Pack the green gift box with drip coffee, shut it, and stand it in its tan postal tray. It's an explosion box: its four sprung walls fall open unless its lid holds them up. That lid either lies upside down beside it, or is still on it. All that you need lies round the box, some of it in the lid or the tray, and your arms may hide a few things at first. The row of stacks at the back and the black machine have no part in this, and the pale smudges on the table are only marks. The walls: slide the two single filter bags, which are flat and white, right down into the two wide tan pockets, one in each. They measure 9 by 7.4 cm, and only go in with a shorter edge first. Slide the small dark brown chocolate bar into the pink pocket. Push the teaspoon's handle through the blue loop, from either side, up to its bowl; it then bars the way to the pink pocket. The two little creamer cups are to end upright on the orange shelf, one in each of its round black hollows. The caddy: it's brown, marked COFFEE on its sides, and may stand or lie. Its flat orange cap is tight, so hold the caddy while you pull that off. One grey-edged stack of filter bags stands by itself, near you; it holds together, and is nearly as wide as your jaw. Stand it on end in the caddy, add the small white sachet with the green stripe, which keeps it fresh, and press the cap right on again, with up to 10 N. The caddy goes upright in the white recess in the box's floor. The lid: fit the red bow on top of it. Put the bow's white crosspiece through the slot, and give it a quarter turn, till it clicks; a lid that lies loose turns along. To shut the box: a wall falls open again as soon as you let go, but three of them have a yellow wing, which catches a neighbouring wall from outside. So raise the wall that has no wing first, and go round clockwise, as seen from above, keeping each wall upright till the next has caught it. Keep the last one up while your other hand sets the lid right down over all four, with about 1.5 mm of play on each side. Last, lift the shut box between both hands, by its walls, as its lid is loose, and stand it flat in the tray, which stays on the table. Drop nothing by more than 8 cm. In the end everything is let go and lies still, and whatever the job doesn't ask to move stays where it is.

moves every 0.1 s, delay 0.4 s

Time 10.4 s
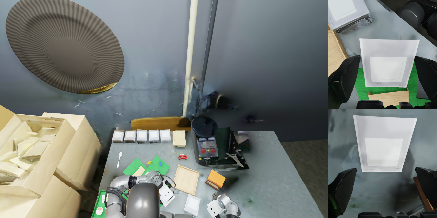C548 R585761298514599510448499586082e567699254 L508743300542582461425506434072e444708310

R503498502 L500503503
R503498501 L500505501
R502498501 L501508500
R502498502 L501511499501500501490
R502498502 L501511499
R502498502 L499509501
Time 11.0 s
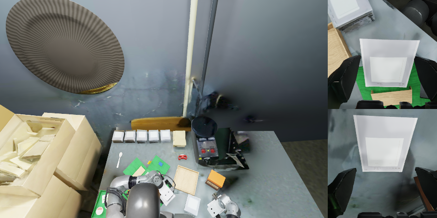C548 R585761298514599510449499586082e567699254 L509744302543583463426509433072e444709310

R502498502 L496507503501500501490
R502498501 L494506504
R502498501 L493507505501500501490
R502498502 L492505499
R503498501 L490504493
